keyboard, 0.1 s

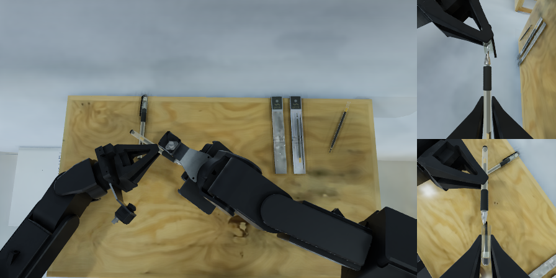R -33 682 104, -39 88 27, 58 1 82, 11. L -110 711 146, 90 -13 42, 21 97 -15, 10. Camera 826, -1 97 23, 100 1 0

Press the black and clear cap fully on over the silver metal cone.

R> x11 L> x10
